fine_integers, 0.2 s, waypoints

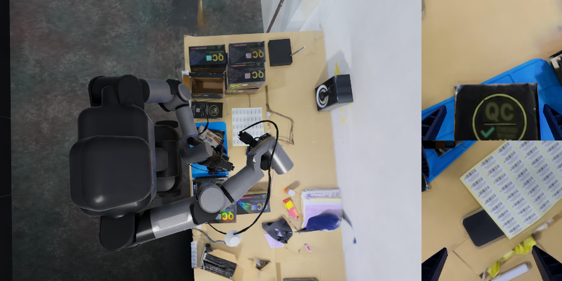R 488 15 177, -4 16 -99, 64 76 10, 85. L 331 -50 23, 42 -20 -89, -43 -90 0, 97. Camera 280 -13 1174, 0 7 -100, 100 -8 0
48802,1455,17701,-10315,-28592,-2082,8482,33115,-5019,2255,28784,-6574,7111,9710

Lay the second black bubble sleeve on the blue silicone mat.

48805,1461,17707,-10336,-28577,-2081,8562,33180,-4938,4762,28531,-6646,7452,9747
